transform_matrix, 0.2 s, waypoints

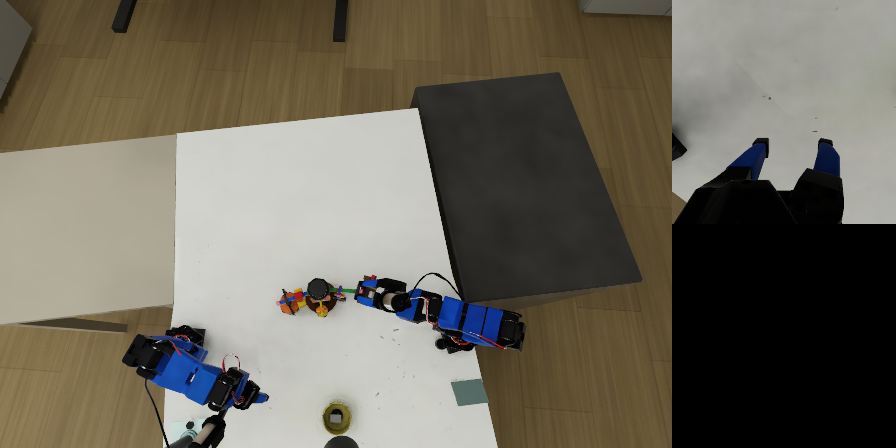R 85 -99 116, 36 81 -46, 93 -32 17, 23. L -85 148 93, -2 -3 -100, -58 -82 4, 45. Camera -25 -43 894, 33 -1 -94, -8 -100 -1
right matrix: 0.014 0.932 0.362 0.085 0.490 -0.322 0.810 -0.099 0.871 0.166 -0.461 0.116; gripper: 0.023
left matrix: 0.817 -0.576 -0.022 -0.085 -0.576 -0.817 -0.032 0.148 0.000 0.038 -0.999 0.093; gripper: 0.045

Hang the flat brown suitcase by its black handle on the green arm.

right matrix: -0.002 0.929 0.371 0.084 0.454 -0.330 0.828 -0.096 0.891 0.170 -0.420 0.113; gripper: 0.000
left matrix: 0.818 -0.576 -0.022 -0.085 -0.576 -0.817 -0.031 0.148 0.000 0.038 -0.999 0.093; gripper: 0.046
